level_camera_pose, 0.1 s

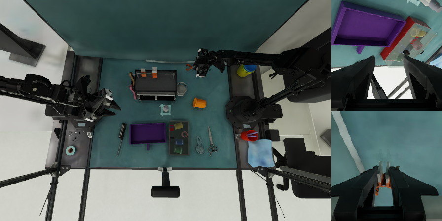R 187 730 434, -32 91 26, -6 25 -97, 12. L -216 562 118, 58 81 -9, 72 -45 53, 34. Camera 783, 1 98 21, 100 -1 0
R547682358468591526494525403012 L446641279558581491572455553034

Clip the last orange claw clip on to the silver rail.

R544674357464587533507538408000
